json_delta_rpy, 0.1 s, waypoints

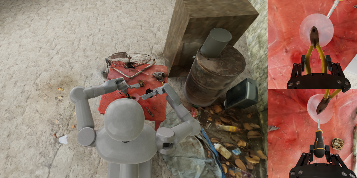R 472 -155 156, 26 45 -85, 77 43 47, 26. L 459 17 122, 11 -21 -97, -91 -41 -1, 48. Camera -140 -50 1324, 49 2 -87, 3 -100 0

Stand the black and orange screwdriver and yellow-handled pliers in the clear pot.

{"right": {"position": {"x": 3.6, "y": 6.9, "z": 3.3}, "rotation": {"roll": -2.0, "pitch": -0.4, "yaw": 3.2}, "grip": 0.00}, "left": {"position": {"x": 0.3, "y": -0.5, "z": -6.5}, "rotation": {"roll": 0.3, "pitch": 0.1, "yaw": -0.1}, "grip": 0.06}}
